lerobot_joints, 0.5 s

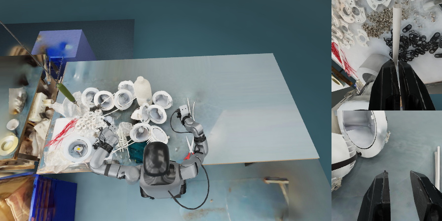R joints -49 -36 -4 -13 65 77 -23, 396 -138 111, 82 26 -52, 30 -95 1, 23. L joints 91 116 97 -19 6 80 -72, 238 366 97, 17 45 -87, -65 -61 -45, 4. Camera -129 -23 1151, 46 -2 -89, -4 -100 0
{"right_j1.pos": -48.6, "right_j2.pos": -36.4, "right_j3.pos": -4.0, "right_j4.pos": -13.1, "right_j5.pos": 65.3, "right_j6.pos": 77.2, "right_j7.pos": -23.1, "right_grip.pos": 29, "left_j1.pos": 90.7, "left_j2.pos": 116.4, "left_j3.pos": 97.2, "left_j4.pos": -18.8, "left_j5.pos": 5.7, "left_j6.pos": 79.9, "left_j7.pos": -72.1, "left_grip.pos": 5}

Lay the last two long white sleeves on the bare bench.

{"right_j1.pos": -51.0, "right_j2.pos": -36.7, "right_j3.pos": 0.4, "right_j4.pos": -24.2, "right_j5.pos": 76.0, "right_j6.pos": 76.0, "right_j7.pos": -25.8, "right_grip.pos": 30, "left_j1.pos": 90.2, "left_j2.pos": 109.7, "left_j3.pos": 104.2, "left_j4.pos": -26.8, "left_j5.pos": -1.9, "left_j6.pos": 70.2, "left_j7.pos": -52.1, "left_grip.pos": 0}
